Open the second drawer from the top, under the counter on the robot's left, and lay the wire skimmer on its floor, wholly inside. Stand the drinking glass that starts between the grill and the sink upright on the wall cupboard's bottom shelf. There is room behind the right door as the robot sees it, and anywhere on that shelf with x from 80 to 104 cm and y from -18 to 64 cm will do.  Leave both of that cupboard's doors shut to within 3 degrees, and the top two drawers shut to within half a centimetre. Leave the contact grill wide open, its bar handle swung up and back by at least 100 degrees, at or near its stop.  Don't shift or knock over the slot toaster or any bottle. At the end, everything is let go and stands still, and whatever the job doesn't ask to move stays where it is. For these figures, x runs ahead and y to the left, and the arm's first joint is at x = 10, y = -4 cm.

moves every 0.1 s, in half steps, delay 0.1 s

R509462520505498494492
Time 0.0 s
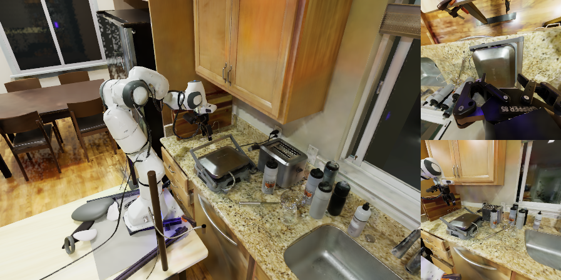C533 R492706556519597488459519589085e411600475

R520424539512494486492
R526386558519492479486
R528362564522490475492
R527354562522488472486
R525354560522488472492
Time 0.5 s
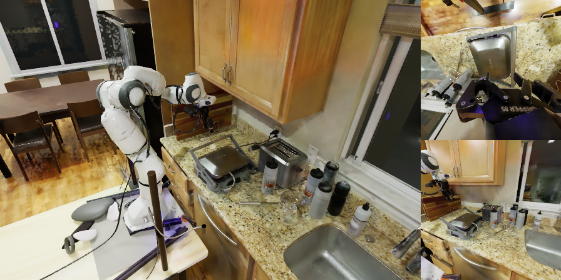C533 R496690565529596499458514590066e408600472

R525356560522488472485
R527358559522488472491
R527358559522490472486
R527358559521490471493
R528358561521490471491
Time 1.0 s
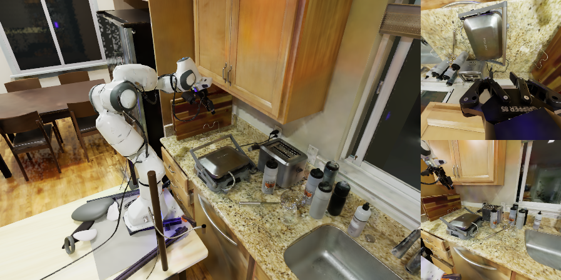C533 R499668575542590514455508589046e402601469

R529358562521490471500
R532358563521490471500
R533360565522492472500
R539360566522492472500
R546362568522494472500
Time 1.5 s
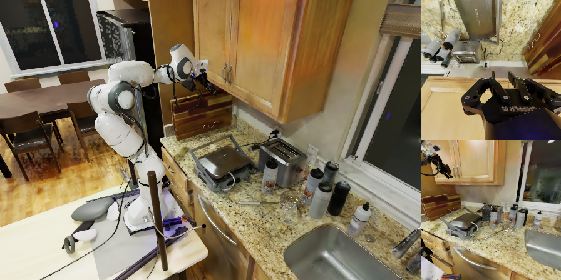C533 R502643586555578529451503587040e401602468

R560374575520494473500
R572386584518496477500
R560424568513498484500
R546454551509500491500
R529476534505500497500
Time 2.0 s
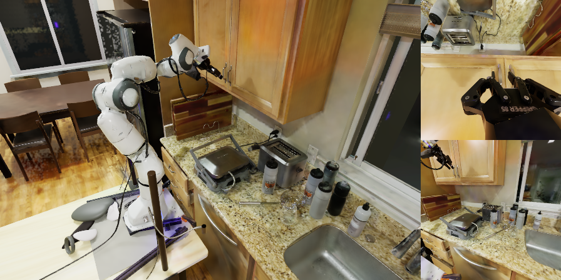C533 R510623596564566539447500585040e405601472

R518482522
R513482515
R511484512
R510488510
R507494507
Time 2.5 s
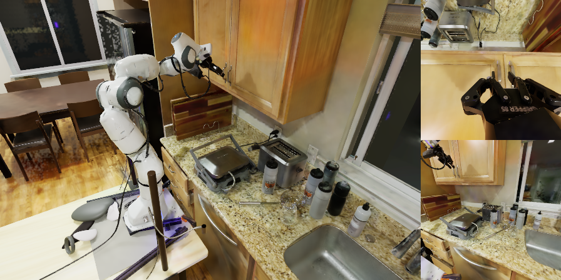C533 R512621599564565540447500585040e407600474

R506498505
hold
hold
hold
hold
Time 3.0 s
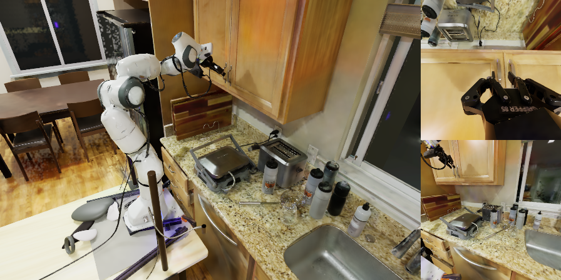C533 R513621600565564540447500585040e409600476

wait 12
R516514508
R532524517
R541532523
R544536528
R542534529
R536526526
R530518525
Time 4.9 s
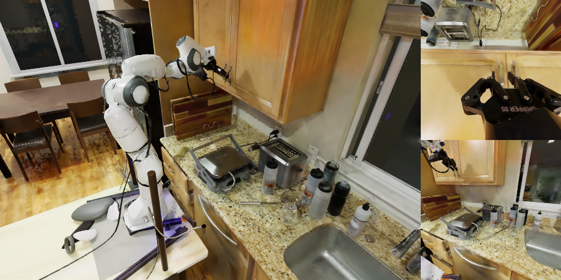C533 R519626602565564540448500585040e413600478

R521510519
R518508519
R517508517
R518510519
R520512518
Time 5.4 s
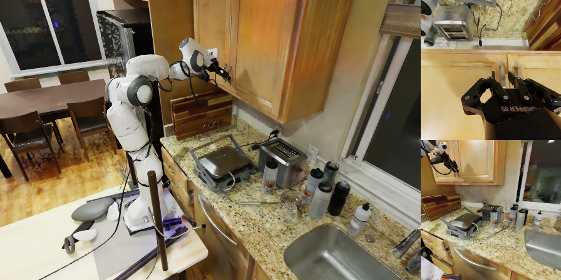C533 R522628604565564540448500585040e416599480

R520512518
R516508516
R512504514
R509500513
R508500511
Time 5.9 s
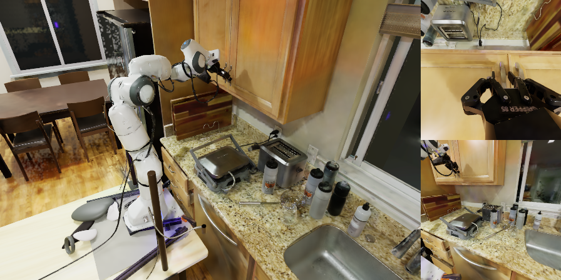C533 R523630605565564540448500585040e417599481

R507500510
R506502505
R505502504
R501500502
hold
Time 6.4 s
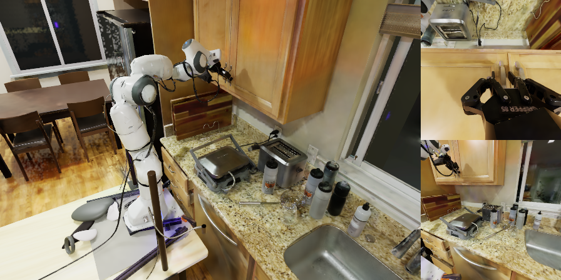C533 R524630606565565540448499585040e419599481

hold
hold
hold
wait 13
R499502496499502498460
R500502497499502498460
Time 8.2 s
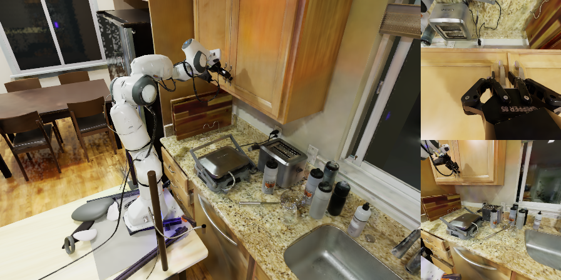C533 R524630607565564541447499585038e419599482

R500502497499502498463
R499504498500500500473
R499504496498500501481
R503504493498502501485
R503504493498502501485
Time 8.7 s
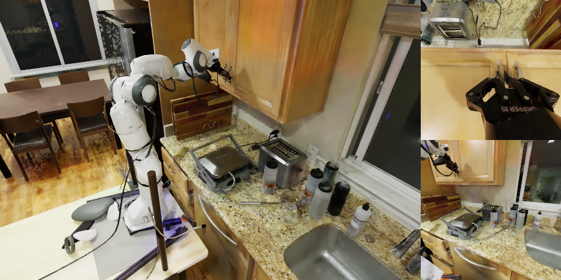C533 R524629607565564541447500585015e418599481

R503504493498502501485
R503504493
R503504493
R503504493
R503504493
R503504493
R503504493
R503504493
R503504493
R503504493
R503504493
R503504493
R503504493
R482504478498496501490
R462504460498492501490
R440506442498488501490
R424506427500484500490
R439504438500486500490
R440504432502486499490
R440504429502484499490
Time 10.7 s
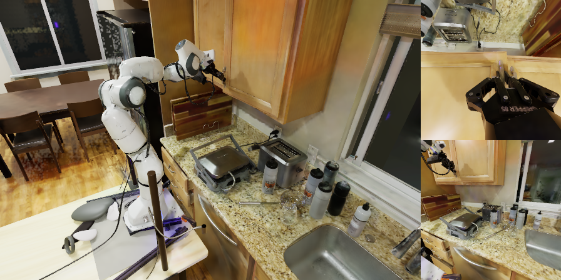C533 R514629599563565543443501582016e408600474

R443504430502482499490
R440504422502480499490
R440504418502480499490
R443504416503480500490
R445504412503480500490
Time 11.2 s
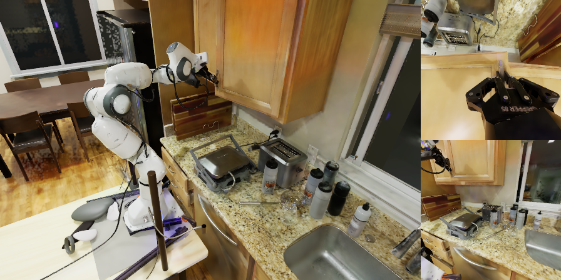C533 R503630588559565547437501577016e399604461

R447502408503478500490
R451502410503478500490
R453502406501478502490
R456502404501480502490
R460502406501480502490
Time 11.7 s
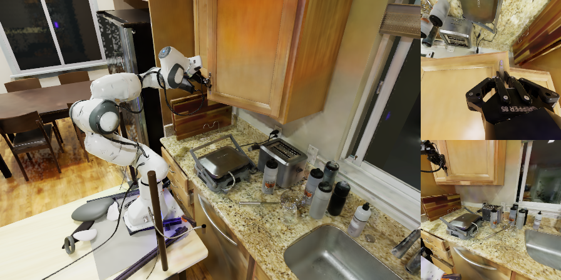C533 R493630571554565554429501570016e391612442

R465502405503480500490
R468500403503478500490
R471500408503478500490
R475500405503478500490
R479500405503478500490
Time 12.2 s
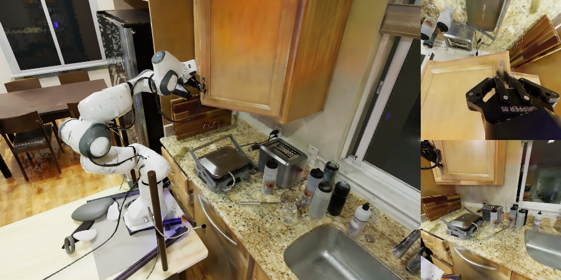C533 R487630556549565558423501564015e387623427

R481498408503478500490
R486498407503476500490
R490498409504476499490
R493498417504476499490
R496498442503482498490
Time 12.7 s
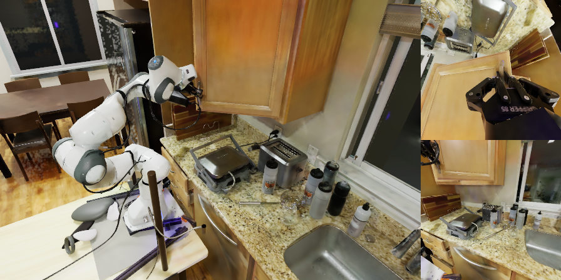C533 R483630537543566562418500557015e385637414

R499498454503482498490
R501496463500484497490
R501496467500484497490
R502496472500486497490
R500496476500486497490
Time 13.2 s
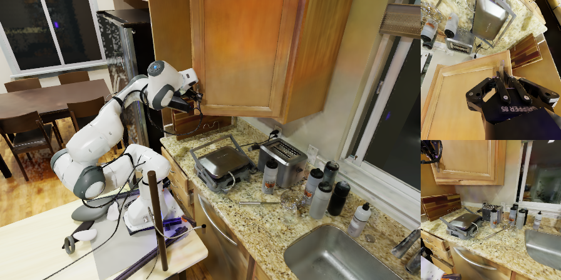C533 R482630527539565565414500552015e384646409

R501496480500488497490
R501496484499488498490
R500496486499488498490
R500496486499488498490
R499496488499488498490
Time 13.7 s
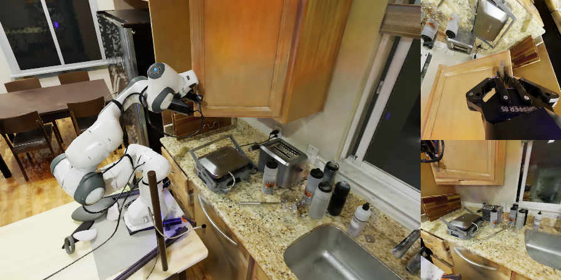C533 R482630522538564567413500550015e383650407

R500496493499488498490e507500495
R499496498499490498490e506496498
R498496501499490498490
R498496504499490498490
R499496506500490500490
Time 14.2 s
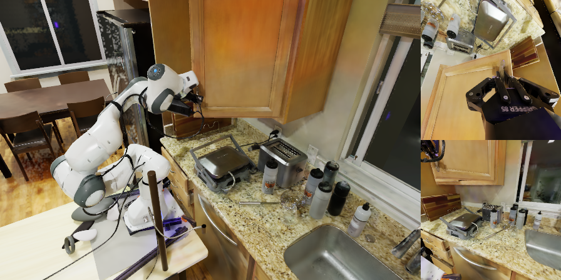C533 R482630521538564567413500549015e383651407

R499496506500490500490
R499496506500492500490
R499496508500492500490
R499496508
R499496508
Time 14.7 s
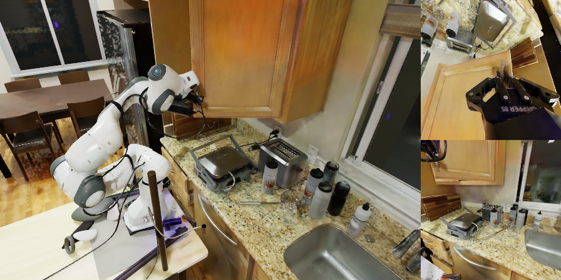C533 R483630520536564568411501546015e383651407

R499496508
R499496508
R499496508
R499496506
R500496503
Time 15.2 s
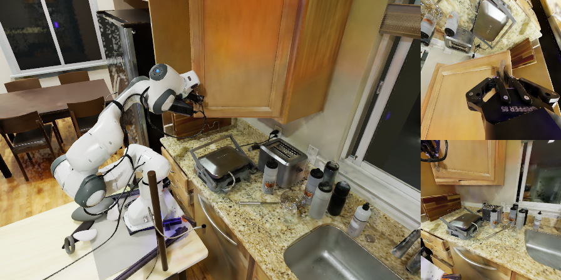C533 R482630521535565568411501545015e384651406

R500496500
R500496500
R499496498
R500496497
R500496497
R500496497
R500496497
R500496497
R500496497
R500496497
R500496497501502502527
R500496497501502502527
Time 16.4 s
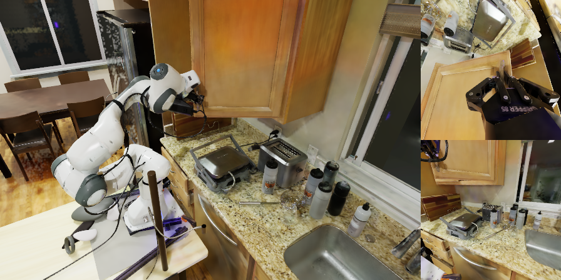C533 R482630522534565568410501544015e385650406

R500496497501502502527
R502502499500502500518
R502508499498502501510
R500510500
R500510500
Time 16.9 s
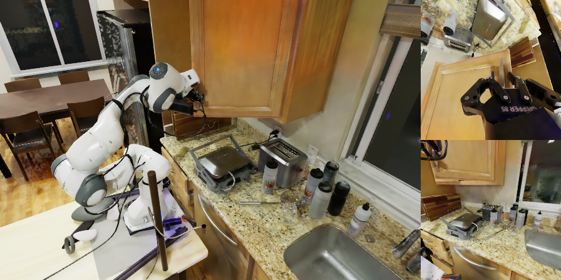C533 R482628521534564569410500544042e385650406

R503508500
R503508500
R503506500
R503506500
R503504500
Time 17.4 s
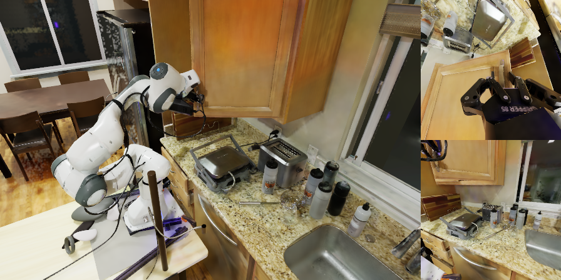C533 R482629522534564569410500544042e385650406

hold
hold
hold
R500498468494502499500
R496496439490502500500
R502516420480502502500
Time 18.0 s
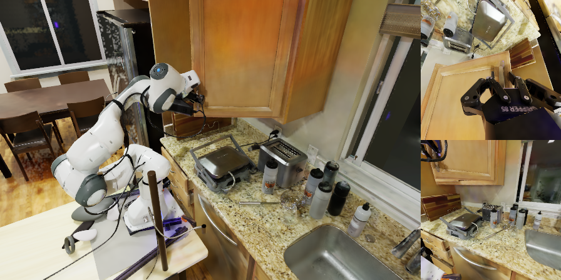C533 R482631520534566567411500545042e384650407

R510532410472502502500
R516544418468500503500e472492522
R524558429465498503500e474476528
R531566436462498505500
R537568445462498505500
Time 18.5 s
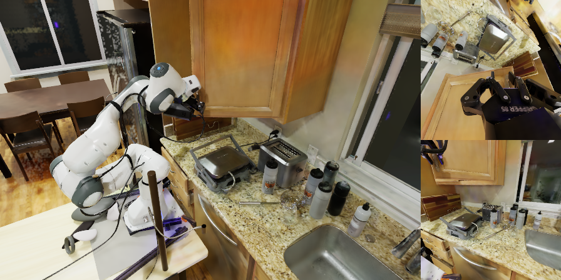C533 R483638508533576555412505546042e381651408

R550570453463498509500
R559570458464498511500
R566572461463498514500
R551552471474498511500
R556546472475498513508
